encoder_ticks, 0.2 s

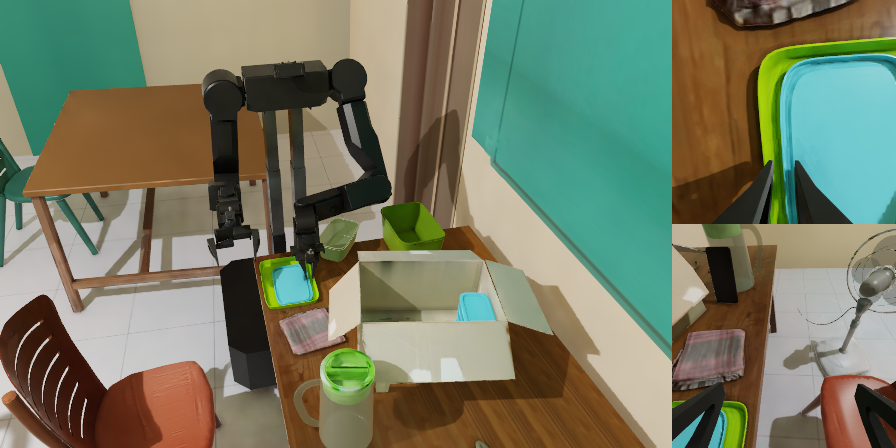R joints 2 4 -2 -112 -5 0 43, 440 -230 172, 92 -1 -39, -2 -100 -1, 99. L joints 35 -6 -75 86 33 67 -73, 396 -16 37, 32 -2 -95, -9 -100 -1, 16. Camera 1658 -246 1105, -80 20 -57, 24 97 0
2071,2093,2020,771,1996,2044,2542,99,2443,1977,1191,3029,2427,2808,1218,16

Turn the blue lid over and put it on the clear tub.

2074,2092,2021,772,1997,2044,2538,99,2427,1990,1205,2997,2440,2797,1235,16
